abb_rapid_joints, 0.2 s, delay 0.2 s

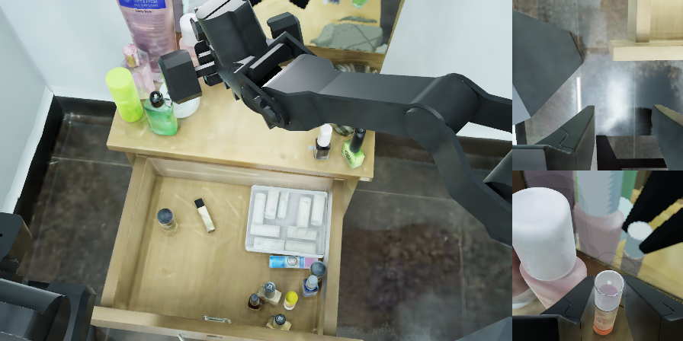R joints -9 128 86 6 18 12, 401 60 73, 71 43 -55, 52 -85 1, 13. L joints -30 72 51 -71 -8 -97, 2 201 100, 14 1 -99, 1 -100 -1, 32. Camera -75 -60 684, 43 6 -90, 14 -99 0
T_ROB_R: MoveAbsJ [-8.8,128.0,86.4,6.1,17.9,11.8], vmax, fine, tool0;
T_ROB_R: g_MoveTo 13.2;
T_ROB_L: MoveAbsJ [-30.2,71.5,51.0,-71.2,-7.7,-96.8], vmax, fine, tool0;
T_ROB_L: g_MoveTo 32.2;

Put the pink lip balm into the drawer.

T_ROB_R: MoveAbsJ [-4.3,117.2,86.5,-14.0,19.9,19.2], vmax, fine, tool0;
T_ROB_R: g_MoveTo 6.8;
T_ROB_L: g_MoveTo 33.1;
